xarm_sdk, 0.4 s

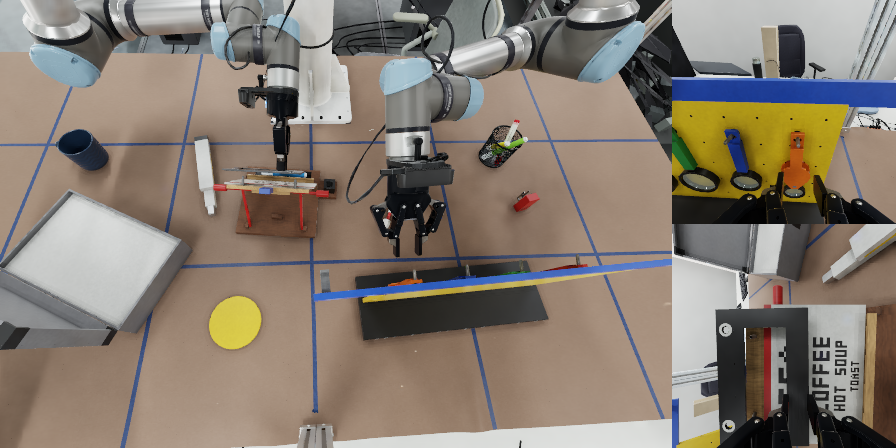R 393 -76 154, 81 -7 -59, -59 4 -81, 26. L 656 177 246, 77 4 -64, 5 -100 0, 40. Camera 849 3 804, -41 7 -91, 6 100 5
right.set_servo_cartesian([393.0, -75.5, 154.2, -126.0, -0.6, -94.3])
right.set_gripper_position(256)
left.set_servo_cartesian([656.1, 177.1, 246.0, -180.0, -50.1, 3.1])
left.set_gripper_position(386)

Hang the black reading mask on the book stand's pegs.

right.set_servo_cartesian([392.2, -68.8, 150.7, -125.4, 0.2, -95.6])
right.set_gripper_position(5)
left.set_servo_cartesian([656.1, 177.0, 246.0, -180.0, -50.1, 3.1])
left.set_gripper_position(385)
